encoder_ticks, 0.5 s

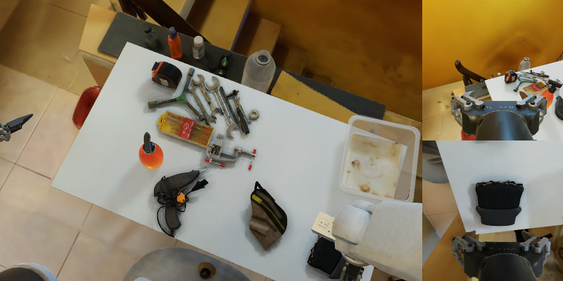R joints 66 80 -145 126 89 -32 -7, 277 -321 61, -6 -33 -94, 99 -15 -1, 102. L joints 141 -53 -114 -121 -53 34 51, 305 475 273, 79 -28 -55, -34 -94 -1, 102. Camera 151 -9 1089, 26 10 -96, 37 -93 0
2794,2955,401,3482,3060,1688,1970,102,3653,1441,750,674,1442,2438,2629,102

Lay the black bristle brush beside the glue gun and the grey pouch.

2764,2951,398,3471,3067,1689,1991,102,3653,1441,750,674,1442,2438,2629,102
